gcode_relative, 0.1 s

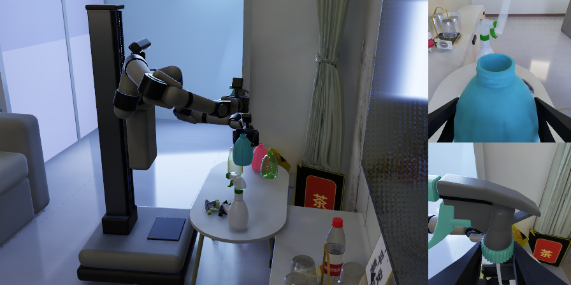R 419 36 412, 17 98 -12, 99 -17 -1, 30. L 433 38 216, -14 -97 -17, -99 14 0, 73. Camera 501 -1749 876, -10 93 -34, 99 11 0

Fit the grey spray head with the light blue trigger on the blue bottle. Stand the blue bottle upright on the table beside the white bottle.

T1 G91 G1 X-0.2 Y-2.5 Z-2.5 A0.0 B0.0 C0.0 S17.7
T2 G91 G1 X0.0 Y-0.8 Z0.3 A0.0 B-0.3 C-0.1 S58.3
